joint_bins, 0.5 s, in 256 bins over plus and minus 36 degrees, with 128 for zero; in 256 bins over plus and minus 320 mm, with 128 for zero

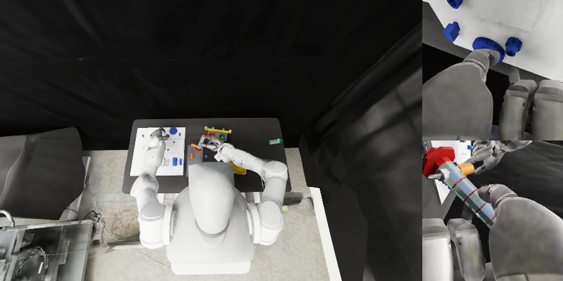R joints 73 -30 -10 78 -29 -20 0, 485 66 144, 2 96 -26, -81 17 56, 20, tips -39 -81 196, -38 -109 196, -19 -77 100, 0 -79 94, 19 -84 81. L joints 48 -28 53 46 -110 3 -17, 598 343 46, 31 -29 -91, 69 72 0, 25, tips -42 81 195, -40 113 196, -17 76 101, 2 78 95, 22 81 85. Camera 48 -4 1268, 37 0 -93, -1 -100 -1

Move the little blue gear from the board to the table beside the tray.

183 124 73 110 78 106 147 0 128 128 128 128 128 128 128 128 128 128 128 128 128 128 128 128 128 128 128 128 128 128 74 128 128 128 128 128 128 128 128 128 128 128 128 128 128 128
